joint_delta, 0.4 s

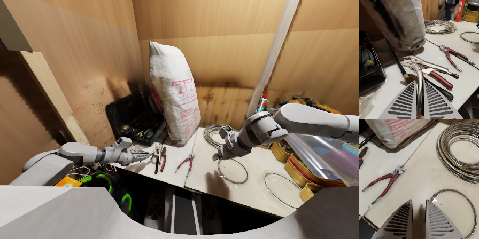R joints -39 -87 -54 -148 137 -38 -63, 143 -189 113, 39 12 -91, 27 -96 -1, 31. L joints 114 44 -22 -126 -18 35 -51, 194 223 83, 53 -59 -61, -77 -63 -6, 14. Base. Camera -238 24 587, 87 0 -50, 0 -100 0

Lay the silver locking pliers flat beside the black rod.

R853548054491470600500501 L567457436502505468504486 B500500500
